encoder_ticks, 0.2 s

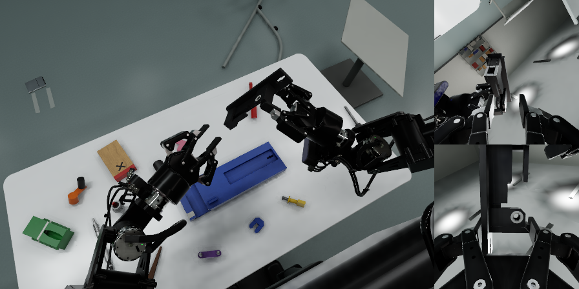R joints 59 -45 -10 108 71 59 19, 411 -93 349, 70 62 34, -71 67 23, 63. L joints -23 29 -57 -94 -17 -22 23, 409 45 294, 44 -89 5, 68 37 63, 37. Camera 136 167 847, 40 -20 -89, -45 -89 0
2724,1538,1938,3276,2858,2723,2267,63,1781,2382,1403,982,1859,1796,2313,37

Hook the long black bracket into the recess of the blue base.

2665,1566,2007,3277,2823,2712,2289,23,1781,2382,1403,982,1859,1796,2313,36
